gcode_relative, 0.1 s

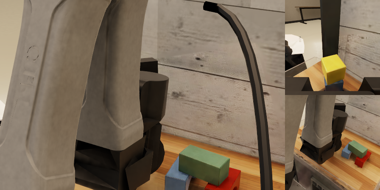R 343 112 12, 71 69 -17, 70 -72 -1, 28. Camera -205 -241 390, 80 43 -42, 48 -88 0

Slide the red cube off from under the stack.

G91 G1 X0.8 Y-0.7 Z1.6 A-0.3 B-0.3 C-0.4 S66.6
